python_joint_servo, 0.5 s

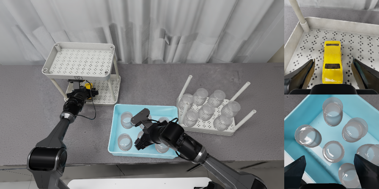R joints 53 81 -80 -3 67 13, 226 -29 155, 32 30 -90, 64 -77 -3, 87. L joints -3 104 -76 22 19 -29, 517 294 60, 73 8 -68, 11 -99 0, 68. Camera 1 -8 852, 52 -1 -85, -2 -100 0
right.servo_j([0.917, 1.409, -1.404, -0.047, 1.162, 0.224])
right.gripper.move(0.087)
left.servo_j([-0.049, 1.823, -1.324, 0.392, 0.338, -0.504])
left.gripper.move(0.068)

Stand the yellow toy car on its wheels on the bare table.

right.servo_j([0.947, 1.444, -1.435, -0.096, 1.177, 0.254])
right.gripper.move(0.086)
left.servo_j([-0.032, 1.882, -1.329, 0.433, 0.245, -0.552])
left.gripper.move(0.035)
